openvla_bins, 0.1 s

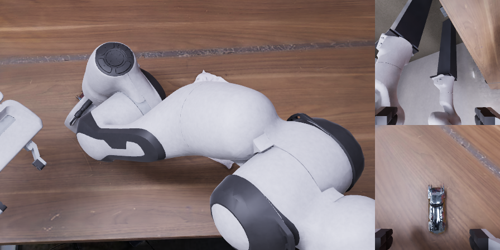R -209 -55 1113, -28 22 93, 58 -74 35, 78. L -274 96 779, 68 68 26, 55 -71 43, 78. Camera 1048, 0 -42 -91

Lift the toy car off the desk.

128 128 128 128 128 128 254 128 128 129 128 128 128 255
